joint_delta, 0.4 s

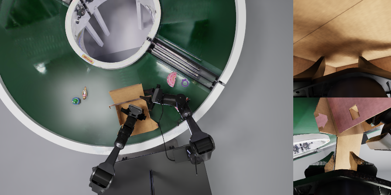R joints 8 113 -68 92 52 -100, 443 -87 140, 43 82 -38, -76 55 33, 33. L joints -41 117 -70 5 11 -9, 369 -29 19, 56 -38 -73, 59 81 4, 60. Camera 380 -85 1189, 4 -2 -100, -26 -97 1

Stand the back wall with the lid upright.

R505530461486522558501 L500504496502514499499
